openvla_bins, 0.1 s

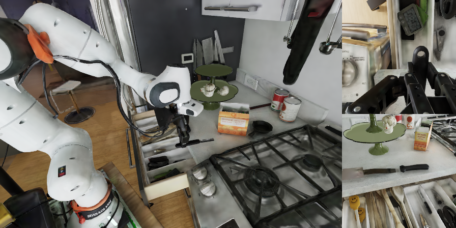R 52 131 747, 8 87 48, -20 -46 87, 24. Camera 592, -10 -82 -56

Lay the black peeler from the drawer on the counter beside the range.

139 130 128 128 129 128 0
